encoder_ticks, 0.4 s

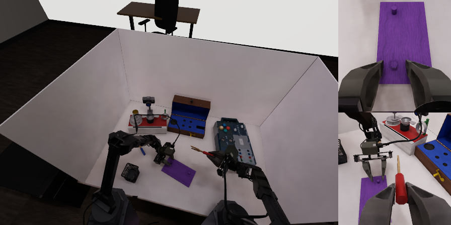R joints -18 -27 63 -104 -61 61, 260 -179 262, 50 75 -44, 83 -55 0, 13. L joints -23 35 23 -57 50 137, 291 15 31, -27 -58 -77, -91 42 -1, 38. Camera -66 26 987, 63 3 -78, 9 -100 3
1848,1737,2768,868,1350,2740,13,1781,2443,2309,1399,2613,3612,38

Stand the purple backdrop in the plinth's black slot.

1848,1737,2768,868,1350,2740,0,1782,2466,2303,1389,2604,3627,38
